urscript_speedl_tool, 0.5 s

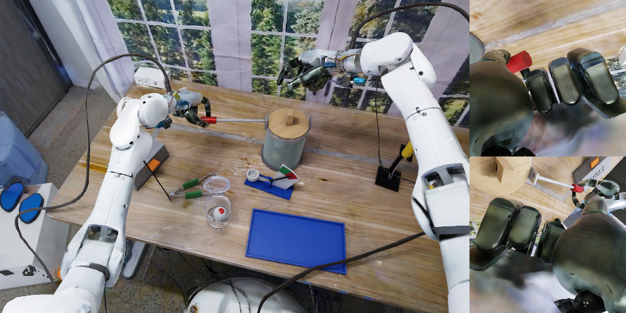R 135 556 653, -70 66 -26, 3 -34 -94, 52, tips -37 -136 243, -35 -200 244, -13 -141 144, 13 -141 142, 25 -150 134. L -87 713 674, 36 93 1, -3 1 100, 18, tips -34 152 235, -35 184 235, -10 148 141, 10 148 135, 28 157 124. Camera 895, 0 80 60, 100 0 0

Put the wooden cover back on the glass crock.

speedl(in_tool([0.000, 0.000, 0.000, 0.00, 0.00, 0.00]), a=5) # right
rq_move(105) # right
set_thumb([0.000, 0.000, 0.000]) # right
set_index([0.000, 0.000, 0.000]) # right
set_middle([0.000, 0.000, 0.000]) # right
set_ring([0.000, 0.000, 0.000]) # right
set_little([0.000, 0.000, 0.000]) # right
speedl(in_tool([-0.023, -0.001, 0.009, 0.00, 0.00, 0.00]), a=5) # left
rq_move(255) # left
set_thumb([0.000, 0.000, 0.000]) # left
set_index([0.000, 0.000, 0.000]) # left
set_middle([0.000, 0.000, 0.000]) # left
set_ring([0.000, 0.000, 0.000]) # left
set_little([0.000, 0.000, 0.000]) # left
